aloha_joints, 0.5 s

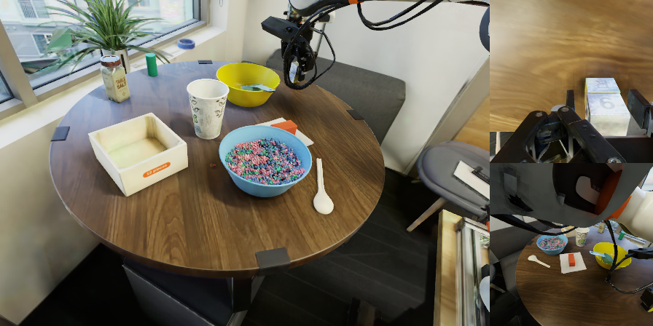R joints -22 47 0 -59 -8 105 94, 694 -316 23, -7 -10 -99, 90 -43 -2, 57. Camera 421 514 392, 33 -66 -67, -85 -52 10
[-0.383, 0.815, -0.005, -1.030, -0.136, 1.831, 1.646, 0.65]

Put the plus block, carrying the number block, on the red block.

[-0.380, 0.792, -0.010, -1.074, -0.135, 1.861, 1.668, 0.15]
